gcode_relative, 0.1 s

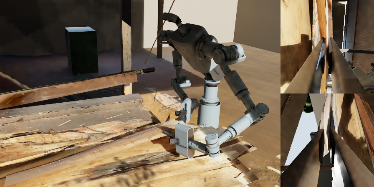R 262 339 183, 71 70 -3, -2 -2 -100, 9. L 431 503 213, 31 -94 -10, 4 -10 99, 4. Camera 1007 1670 906, -33 -88 -34, -94 35 0

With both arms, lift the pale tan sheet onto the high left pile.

T1 G91 G1 X-0.2 Y0.2 Z-1.2 A0.0 B0.0 C0.0 S0.0
T2 G91 G1 X0.5 Y0.2 Z-1.0 A-0.4 B0.1 C0.0 S0.0
